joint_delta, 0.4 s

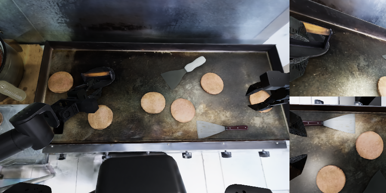R joints -57 -101 46 -114 -19 15 89, 337 -451 173, 0 17 -99, 100 1 0, 40. L joints -35 80 -55 -141 16 38 -7, 458 174 37, 68 -43 -60, -72 -19 -67, 32. Camera 150 1 801, 31 -5 -95, -2 -100 5

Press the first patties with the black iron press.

R500500500500500500500501 L461549554415592555487499
